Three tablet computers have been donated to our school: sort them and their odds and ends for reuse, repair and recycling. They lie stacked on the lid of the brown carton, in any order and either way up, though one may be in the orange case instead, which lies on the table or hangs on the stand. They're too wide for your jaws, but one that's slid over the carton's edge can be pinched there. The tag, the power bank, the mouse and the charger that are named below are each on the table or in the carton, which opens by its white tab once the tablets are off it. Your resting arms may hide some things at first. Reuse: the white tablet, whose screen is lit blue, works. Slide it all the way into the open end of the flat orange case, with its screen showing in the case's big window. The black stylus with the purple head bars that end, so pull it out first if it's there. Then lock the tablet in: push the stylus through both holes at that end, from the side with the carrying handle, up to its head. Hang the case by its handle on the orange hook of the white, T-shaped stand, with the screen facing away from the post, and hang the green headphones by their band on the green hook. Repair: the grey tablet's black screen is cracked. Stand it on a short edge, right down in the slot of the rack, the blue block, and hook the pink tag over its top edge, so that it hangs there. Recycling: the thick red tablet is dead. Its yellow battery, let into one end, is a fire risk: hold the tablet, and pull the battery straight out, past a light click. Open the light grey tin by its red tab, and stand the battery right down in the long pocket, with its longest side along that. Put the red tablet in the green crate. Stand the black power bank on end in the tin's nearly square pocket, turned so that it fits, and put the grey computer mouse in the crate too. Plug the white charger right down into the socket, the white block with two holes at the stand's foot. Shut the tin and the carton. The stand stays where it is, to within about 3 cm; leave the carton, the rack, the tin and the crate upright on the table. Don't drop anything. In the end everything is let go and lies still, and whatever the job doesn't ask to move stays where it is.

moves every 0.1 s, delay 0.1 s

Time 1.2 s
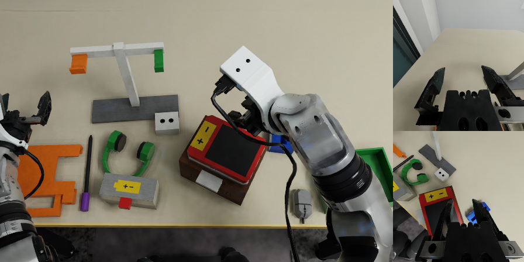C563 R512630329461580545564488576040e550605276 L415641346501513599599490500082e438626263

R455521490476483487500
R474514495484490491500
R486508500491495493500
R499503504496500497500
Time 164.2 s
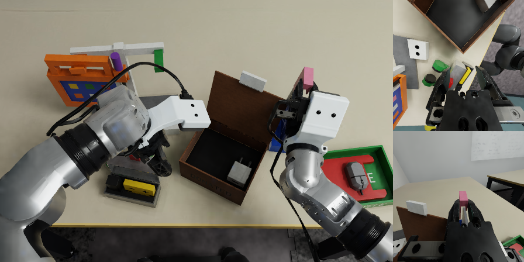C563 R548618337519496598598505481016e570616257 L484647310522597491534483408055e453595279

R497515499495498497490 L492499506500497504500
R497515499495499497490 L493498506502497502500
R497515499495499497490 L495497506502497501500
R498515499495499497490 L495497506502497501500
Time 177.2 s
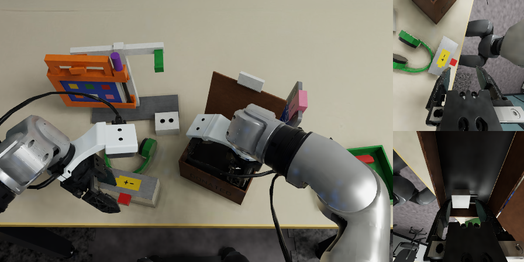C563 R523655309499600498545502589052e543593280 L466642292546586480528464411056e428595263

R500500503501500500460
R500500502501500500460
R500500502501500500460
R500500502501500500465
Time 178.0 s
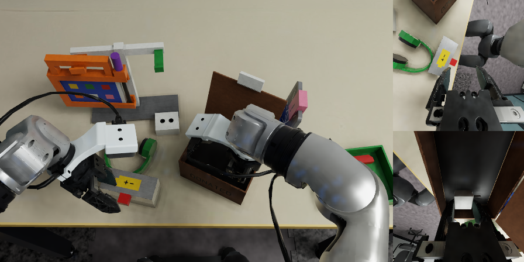C563 R522655310499600499545501589036e543593280 L466642292546586480528464411056e428595263

hold
hold
R501487500 L502496502508500496500
R500475500 L504492504517501492500
R501466500 L510484506528503484500
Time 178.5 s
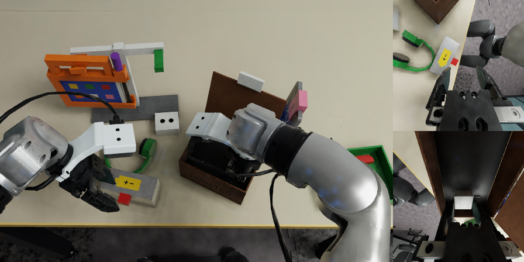C563 R522651310499600500545500589036e543591280 L465642293549587488530471409056e426595259

R501466499 L516479508536506480500
R491473497497501509490 L519475509541506478500
R480481496495502518490 L521472509542507477500
R464481495492504533490 L521470509543507476500
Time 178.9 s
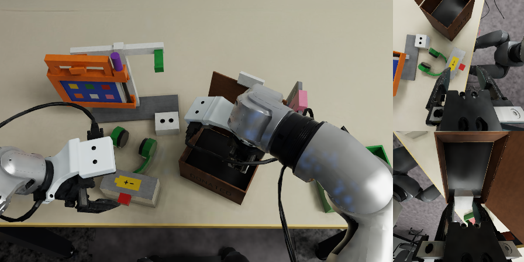C563 R521642310491600498546505589036e544585279 L468637296565573521524507403056e420595247

R450477494490504542490 L521469509543507476500
R445472495490505547490 L519468508544507477500
R441469495490504549490 L517470506543506478500
R441466495491504550490 L512476504536505481500
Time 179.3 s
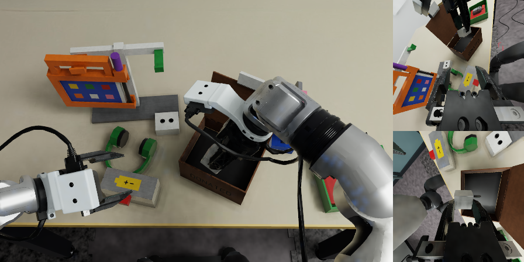C563 R504636307445583488541539583036e549590278 L474627300581536545526548416056e418596241

R442463495491505550490 L510480502530504484500
R450465496493504544490 L505487501520503489500
R457466498494503537490 L503493499513502493500
R469473498497502527490 L502497499507501496500
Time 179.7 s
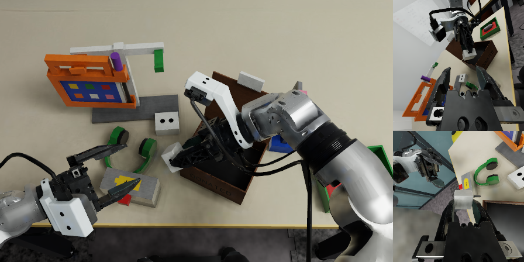C563 R488628305413546485520563575036e551598278 L476622301586510549531566431056e418601243

R478479499498501519490 L501499498503501498500
R488485499499501511490
R492488498499499507490
R496491499499500505490
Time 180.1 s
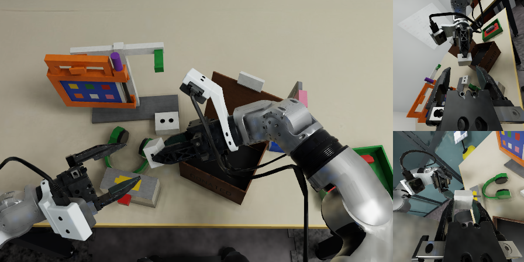C563 R484625306407534486514567573036e550602278 L476622301587508549532568434056e419602243

R496492498499499504490
R496492498500499504490
R497492499500499503490
R497493499500499503490
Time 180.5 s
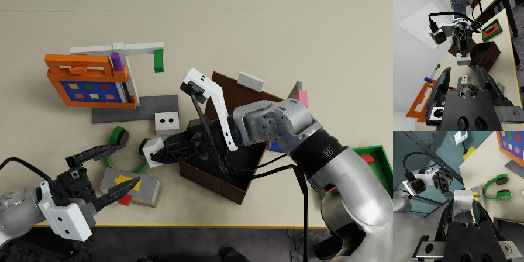C563 R483624306406532486512567573036e550602278 L476622301587508549532567433056e419602243

R498496499
R499498499
hold
hold
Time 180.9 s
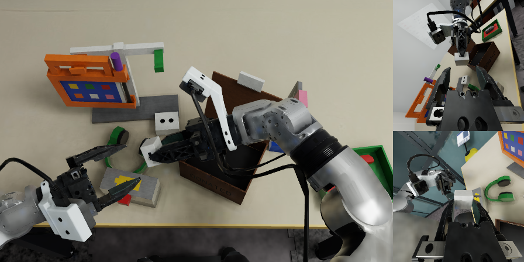C563 R483623305406530485510568573036e550602278 L476622301587507549532567433056e419603244

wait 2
L508499505500499499500
L514499508500499498500
L514499509
L511501508
L510501507
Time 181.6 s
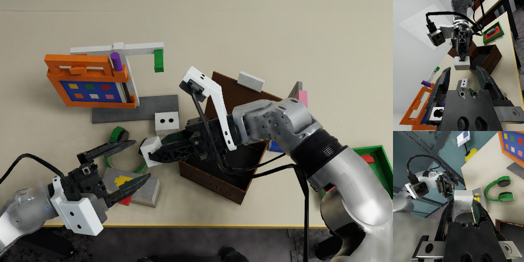C563 R483623305406530485510568573036e550602278 L481622303587506549534566433056e419605246

L510500507
L506500504
L505500504
L505500504
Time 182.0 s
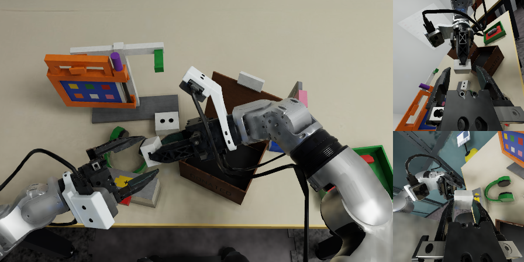C563 R483623305406530485510568573036e550602278 L483622304587506549534566433056e420606248

L507499505
L507500505
L506500504
L503500503
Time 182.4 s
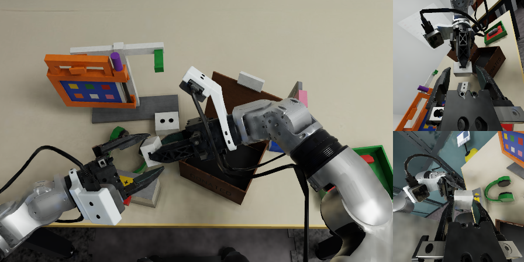C563 R483623305406530485510568573036e550602278 L486622306587506549534566433056e421607249

L501500502
L501499501501500501460
L500499501501499501460
L500499501501499501460
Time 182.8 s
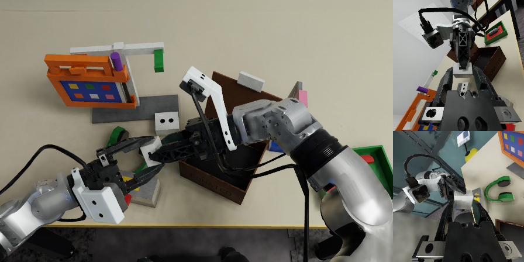C563 R483623305406530485510568573036e550602278 L486622306587506550534566433036e421607249

L500500500501500501465
L500500500501500500465
L500500500500500500465
hold
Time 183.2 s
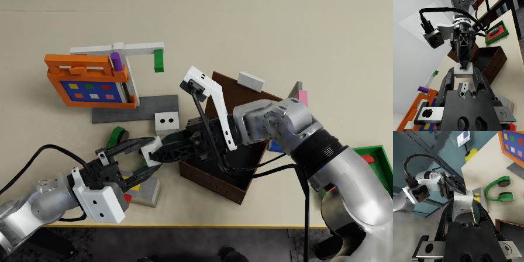C563 R483623305406530485510567573036e550602278 L486622306586506550534566433036e421607249

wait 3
R499500500500500500516
R499500500500500500516
R500500500500500500514
hold
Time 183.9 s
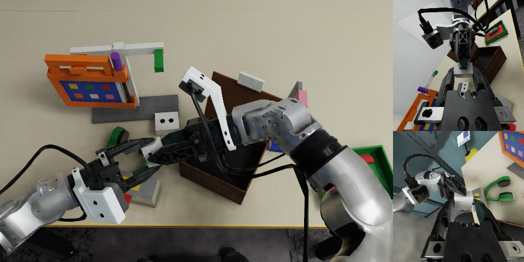C563 R483623305406530485510567573050e550602278 L486622306587506550534566433036e421607249

hold
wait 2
R512496502
R524492504
R533491505
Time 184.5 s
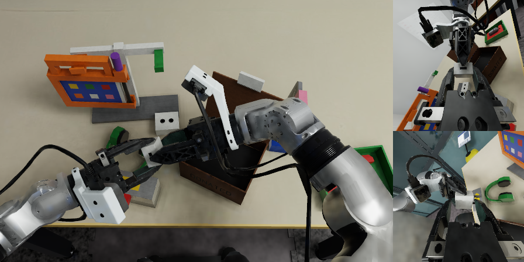C563 R486621306405529485509567573050e552601277 L486622306587506550534566433036e421607249

R535493505
R541498504504507495500 L500504508496493497490
R547501505508514492500 L500508516491486495490
R557492509510521495506 L500515526485477492490
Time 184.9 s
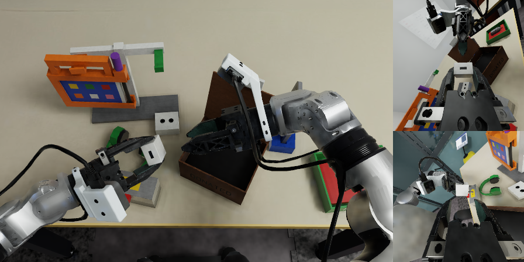C563 R502619309406535496520563575050e560597272 L486622309583505556540563434036e421608250

R560479513509524501506 L499521532480471490490
R564468521506525509500 L498523535478467489490
R563461526503525515500 L498524535477467489490
R562470531500524516500 L497524535478467490490
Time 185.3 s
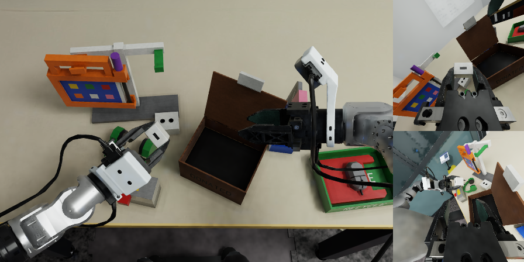C563 R523610315407528525537559572055e570595263 L486629320559511580571540442036e425613255

R566483533496526514500e499504502 L497523535478467490490
R546513523493518507500e496511507 L494521536479466490490
R527537514490510499500 L493521536478465490490
R512539505492504496500 L492521536479465490490
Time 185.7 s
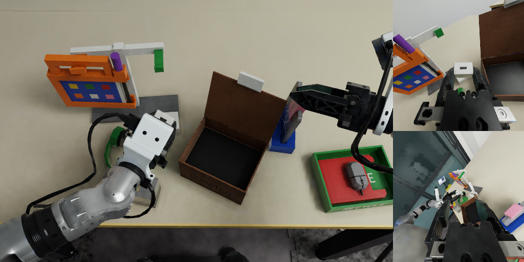C563 R539610324412520544545568559055e570596263 L486637332527528592593516468036e436619264

R507531503494502495500 L491520537479465490490
R506520500496502496500 L490517532482469491490
R503513500497501497500 L491514527485474493490
R503509499 L492514516492485496490
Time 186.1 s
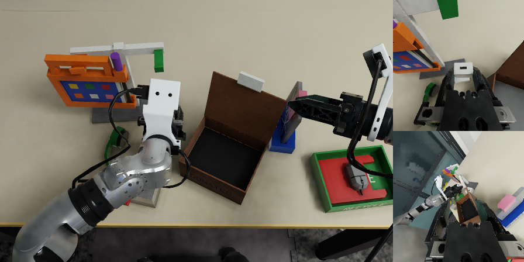C563 R540616325413524544547568556055e569598264 L485644342498548588600500502036e449622272

R504507500 L494516508497493499490
R504507500 L497515503
R503507499 L501514502
R502505499 L502508502502501502490
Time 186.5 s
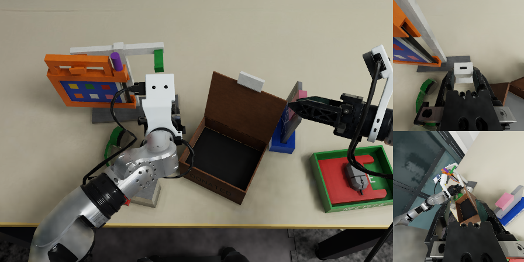C563 R541617325414526544548568555055e569598264 L483651343493552585600498509036e453623273

R501503500 L502502502502501502490
L503498502503501502490
L504496502503502501490
L504496501503502501490
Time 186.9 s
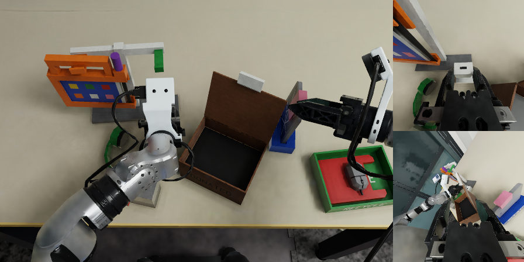C563 R541618325414526544549568554055e569598264 L483652344493551586600499509036e454624272

L502497501
L502498500
L501499500
L501498500
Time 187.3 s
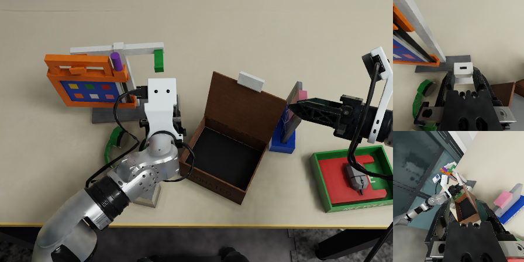C563 R541617325414526544549568554055e569598264 L484651344493550586600499508036e454624272

hold
hold
hold
hold
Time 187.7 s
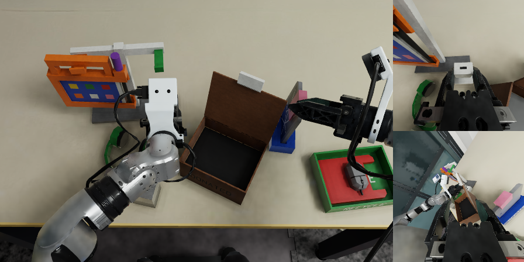C563 R541617325414526544549568554055e569598264 L484651344494550587600499508036e454624272

L500503500499499499490
L501506499499499497490
L501506499499499497490
L500504500
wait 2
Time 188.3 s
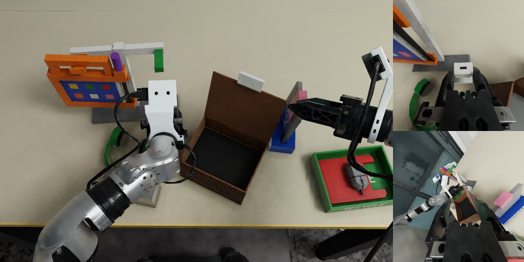C563 R541617325414526544549568554055e569598264 L484652344494550586600497508036e454625272

hold
hold
hold
hold
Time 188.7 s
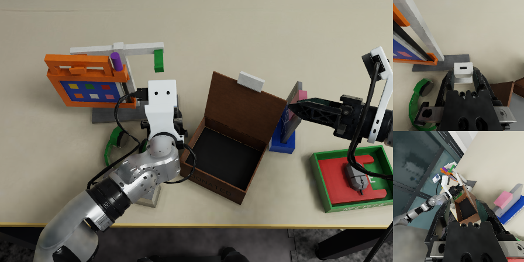C563 R541617325414526544549568554055e569598264 L484652344494550586600497509036e454625272

L500502500
L500504500
L500505500
L500506500
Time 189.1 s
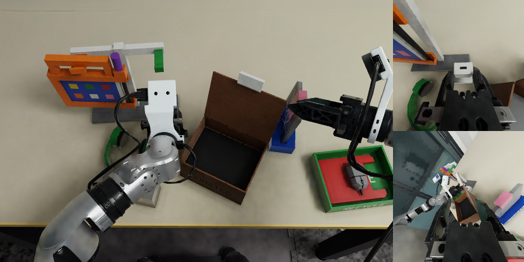C563 R541617325414526544549568554055e569598264 L484653344494551586600496509036e455625272

L500507500
L500509499
L500508499
L501509499
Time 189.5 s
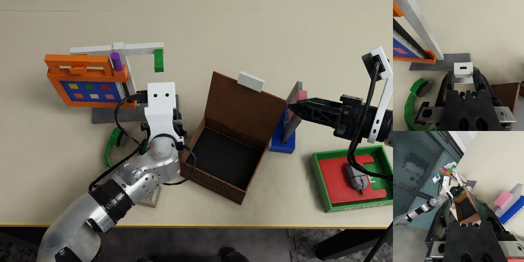C563 R541617325414526544549568554055e569598264 L484656344494551586599496509036e455626271

L501509499
L501508499
L501508499
L501509499
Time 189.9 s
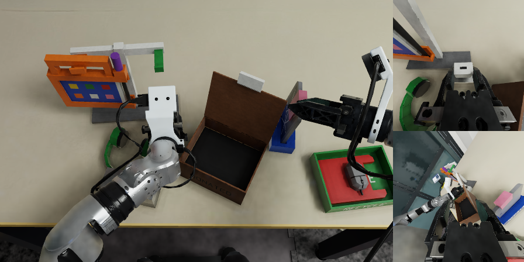C563 R541617325414526544549568554055e569598264 L484658344494550586599496510036e456627271

L501509499
L501507499
L501507498
L500500500500500500490
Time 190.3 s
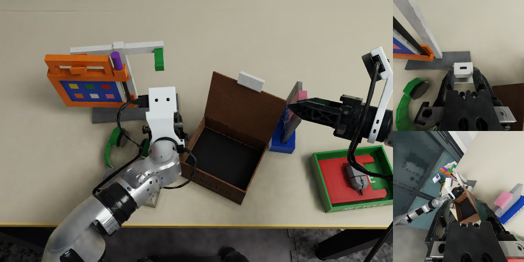C563 R541617325414526544549568554055e569598264 L484658345494549587599495510036e457627271

hold
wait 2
R493502502 L500501500500500500516
R486503505 L500501500500500500516
R480502507500500502500 L500491493500500500514
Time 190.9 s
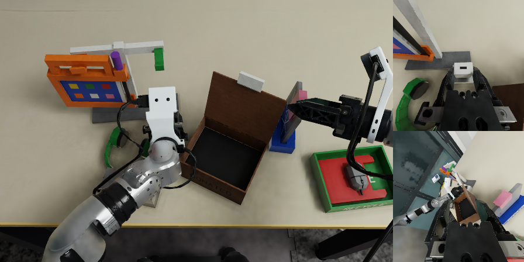C563 R538619326415528544550568554055e569599265 L484657345493549587599495510049e455627271

R478500507500500503500 L501482486
R483498498 L503475481
R486494488 L505473480
R484491476 L504473485505507505481
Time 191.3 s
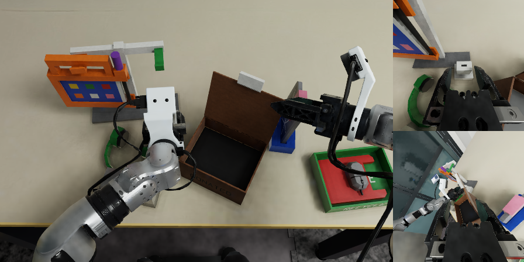C563 R534620324415528545551569552055e571600261 L484649339494548588599496509047e451626270

R478488469502499503500 L505474490510514510481
R474490465503498503500 L505469492517522518489
R472492465503498503500e513510470 L508463492523528523500
R474498466503498503500e509517472 L510458491526531525500
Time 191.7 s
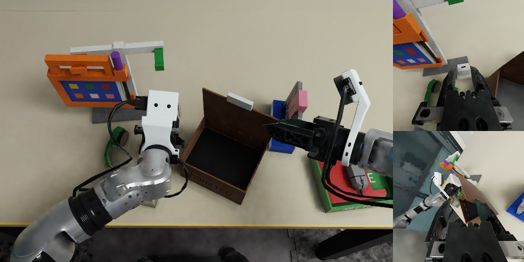C563 R528622314415529544551570551055e576602252 L484640337505534594599513490032e444622269

R476499468505498503500 L511458490526532526500
R479502472506499502500 L511458489526532526500
R481509475506499502500 L510459489527531526500
R485517479505500502500e499522481 L510459489527531525500
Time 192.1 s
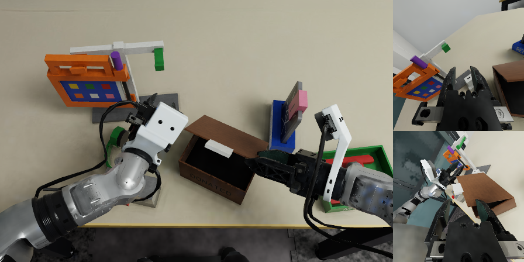C563 R522627302414527543548571551055e578608244 L487626334535512593579549464032e434613266

R487524482504500500500e496527483 L510459489527531525500
R491526488504500499500 L506464489525531526500
R495526492504500498500 L502470491524530528500
R497523495 L493485492521528532500
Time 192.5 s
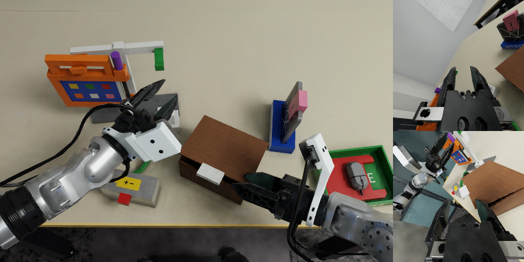C563 R518635298414524544547570554055e577615239 L490613331566503575543580459032e429605264

R498522495 L486498493519526535500
R500513498 L476518494514522539500
R501507498 L469531496511519541500
R506498495 L463541497509516543500
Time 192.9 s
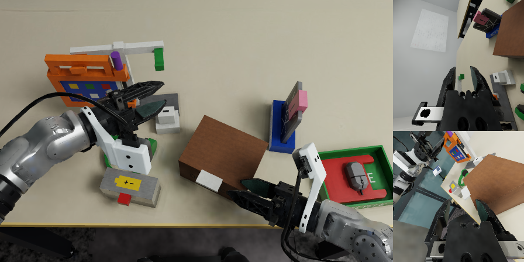C563 R517640297414524544547569555055e576618237 L485617327581525553491595469032e429600264

R511492493 L461545497509515544500
R514485491 L461547497508515544500
R511479491 L460548497507514544500
R506484494e502496492 L459549497507513544500
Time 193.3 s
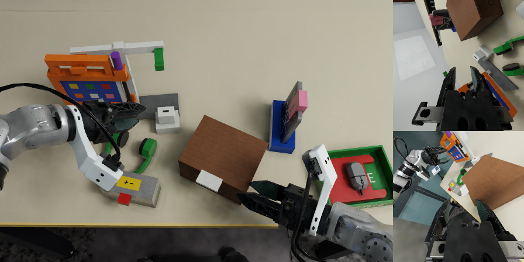C563 R522637295415526545549569554055e578615236 L474632325568561541439578485032e431598267

R501490497e499505495 L458548497508513545500
R499495498 L459547497508514545500
R501500498 L461546497508515544500e501508501
R501501498 L466538499508513538500e500510501
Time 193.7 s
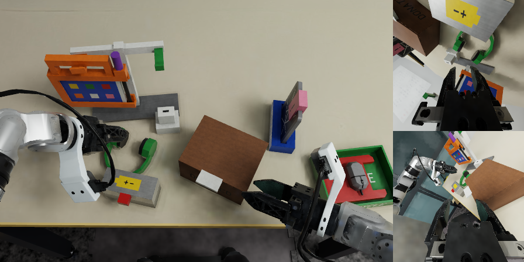C563 R522634295414524544547570554055e578615234 L460649322535586536407536504032e433598268

R500501498 L472530502508511532500
R500501498 L481516504507507521500
L486513502504504515500
Re498506499 L491507501502501507500
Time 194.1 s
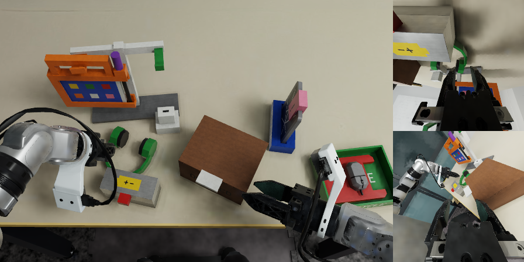C563 R522635294414524544547569554055e578615234 L454658322513591539402506518032e433600268

Re498506500 L494503501501499503500
L496501501
L496501501
L496501501
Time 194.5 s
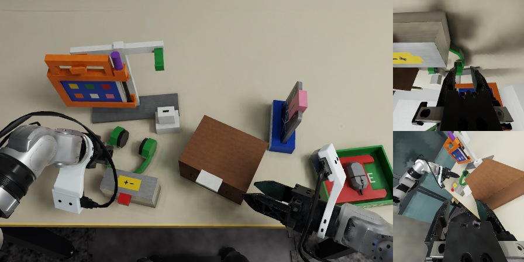C563 R522635294414525544548569554055e577616234 L453658322511591540402503519032e433600268

L496501501
L497500501
L497500501
hold
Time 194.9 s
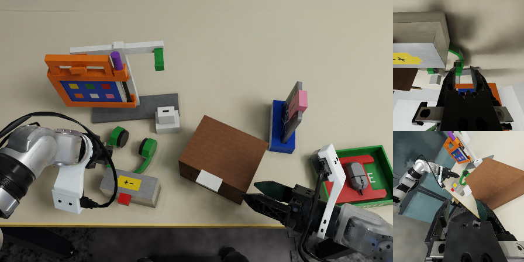C563 R522635294414525544548569554055e577616233 L452658322510591540402503518032e433601268

hold
hold
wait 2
L501504502
L503509504500498500500
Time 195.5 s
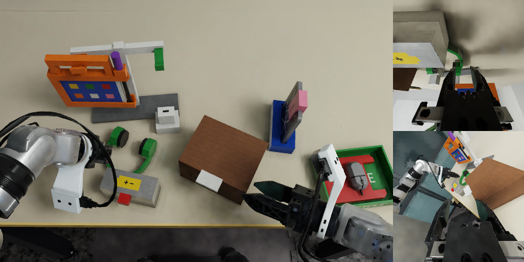C563 R522635294414525544548569554055e577616233 L452659322510591540401503517032e433601269

L504512505
L504511506
L502508505
L501505504
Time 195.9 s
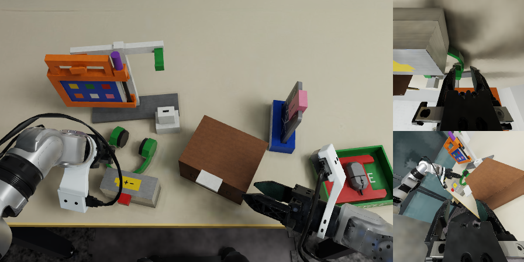C563 R522635294414525544548569554055e577616233 L453662324509591540401503515032e435603270

L501505503
L502507503
L502508503
L502507504
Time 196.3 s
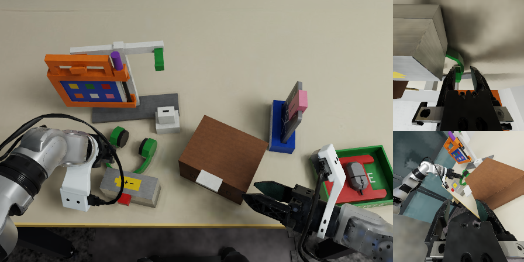C563 R522635294414525544548569554055e577616233 L453665325509591540401503515032e436604271

L501504503
L501503501
L501501500500501500468
L502501500500501500468
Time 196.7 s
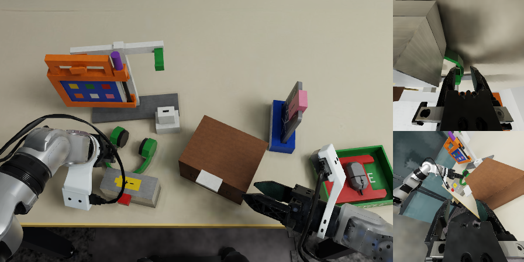C563 R522635294414525544548569554055e577616233 L453666325509591540401504515012e437605271

L502500500500501500481
L501500500500501501495
L501500500500501500495
L501500500500501500495
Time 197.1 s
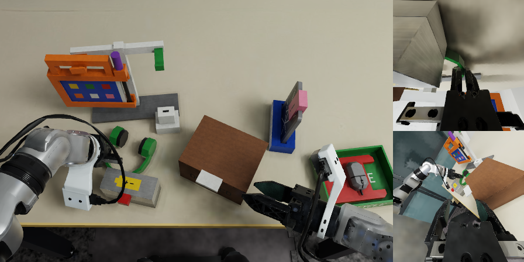C563 R522635294414525544548569554055e577616233 L453666325510591540401504515006e437605271

hold
hold
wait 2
R513495506503504495500 L500488500
R526491511506507490500 L500475499
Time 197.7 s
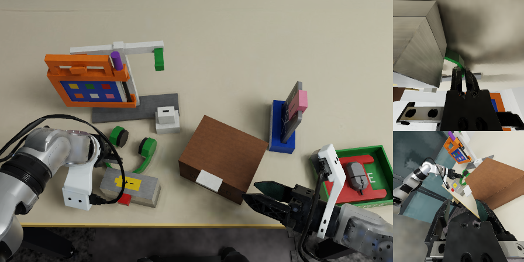C563 R523635294414525545549569554055e578614233 L453665325509591540401503516006e437603271

R544483519512512483500 L501465499
R554477526516515479500 L504462499
R561473529518517477500 L511466496498498488495
R562471531519518476500e502487494 L516470493497497479495
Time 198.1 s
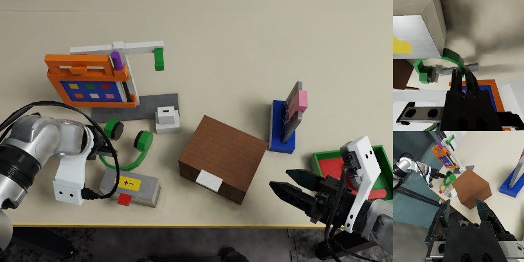C563 R540630301430536561571548552055e580608230 L453654325509591540401503516006e435599270

R563471530519518476500e501492497 L525466489495495465495
R564471530519518475500 L532458488494494457495
R557477524515516478500 L536452487493493451495
R549479521514514481500 L537451486493494450495
